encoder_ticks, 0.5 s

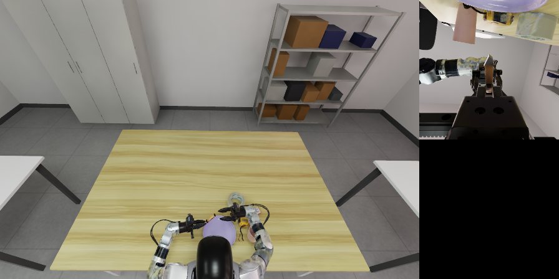R joints -45 -40 42 37 66 -4 91, 277 -48 199, -17 98 13, -96 -19 19, 39. L joints -8 37 -7 -13 -36 21 -60, 248 42 161, 25 -96 -10, 95 26 -17, 8. Camera -99 28 1144, 71 -1 -71, 1 -100 2
1533,1594,2529,2471,2804,2001,3086,39,1956,2463,1967,1897,1643,2286,1368,8

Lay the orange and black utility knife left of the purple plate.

1537,1495,2604,2438,2814,2007,2886,39,1985,2535,1978,1816,1685,2457,1536,0
